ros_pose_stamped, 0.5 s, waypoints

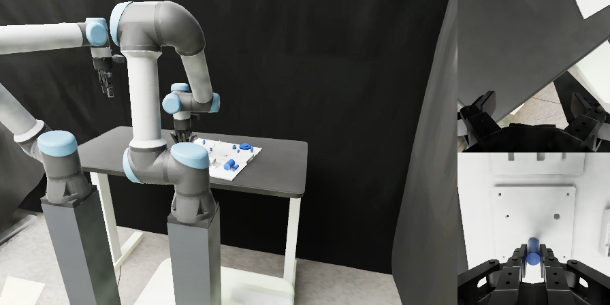R 395 -61 65, 0 0 -100, -19 -98 0, 14. L 330 253 326, 2 1 -100, -67 -74 -3, 85. Camera -807 -576 585, 90 22 -38, 24 -97 -1
right_pose: {position: {x: 0.3951, y: -0.0607, z: 0.0650}, orientation: {x: 0.995, y: -0.096, z: -0.001, w: 0.002}}
right_gripper: {position: 0.0144}
left_pose: {position: {x: 0.3303, y: 0.2532, z: 0.3264}, orientation: {x: -0.934, y: 0.357, z: -0.008, w: 0.011}}
left_gripper: {position: 0.0850}

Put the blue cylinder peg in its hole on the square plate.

right_pose: {position: {x: 0.3946, y: -0.0616, z: 0.0605}, orientation: {x: 0.995, y: -0.096, z: -0.001, w: 0.002}}
right_gripper: {position: 0.0000}
